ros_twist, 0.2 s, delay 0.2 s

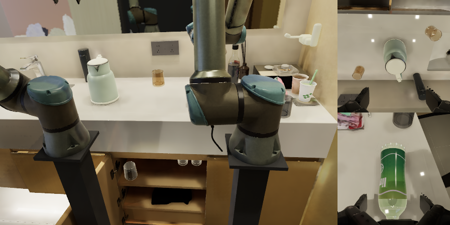R 489 -242 110, -8 -42 -90, -98 19 0, 88. L 370 381 522, 49 3 -87, -2 100 2, 88. Camera -611 -143 592, 86 13 -50, 12 -99 -6

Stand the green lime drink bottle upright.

right_twist: {linear: {x: -0.011, y: -0.064, z: -0.138}, angular: {x: 0.05, y: 0.01, z: -0.05}}
right_gripper: {position: 0.088}
left_twist: {linear: {x: 0.000, y: 0.000, z: 0.000}, angular: {x: 0.00, y: 0.00, z: 0.00}}
left_gripper: {position: 0.088}
